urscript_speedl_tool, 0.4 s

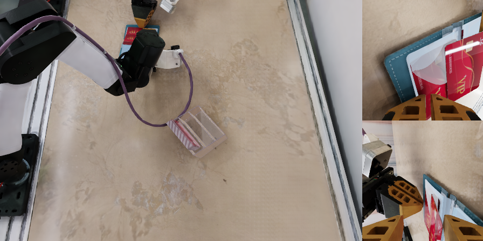R -81 708 601, 10 39 91, -2 92 -39, 34. L -114 731 689, -17 75 -63, -20 -66 -73, 0. Camera 753, 1 90 44, 100 -1 0

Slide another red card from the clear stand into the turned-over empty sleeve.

speedl(in_tool([0.010, 0.004, 0.008, -0.24, 0.02, 0.02]), a=5) # right
rq_move(158) # right
speedl(in_tool([0.000, 0.000, 0.000, 0.00, 0.00, 0.00]), a=5) # left
rq_move(255) # left
